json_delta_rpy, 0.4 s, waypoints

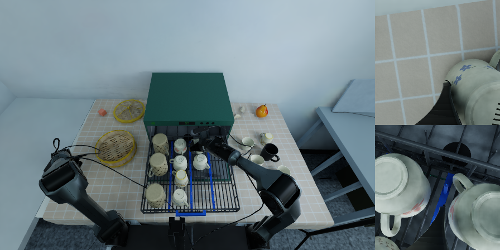R 370 -52 155, 54 22 -81, 37 -93 -1, 75. L 240 595 34, 2 26 -96, 100 -9 0, 59. Camera -97 12 897, 62 0 -78, 2 -100 2

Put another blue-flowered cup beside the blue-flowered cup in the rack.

{"right": {"position": {"x": -16.5, "y": -72.6, "z": 54.2}, "rotation": {"roll": -1.9, "pitch": 2.9, "yaw": -7.4}}, "left": {"position": {"x": 11.8, "y": -18.6, "z": 51.4}, "rotation": {"roll": 0.8, "pitch": -1.3, "yaw": -3.6}, "grip": 0.46}}
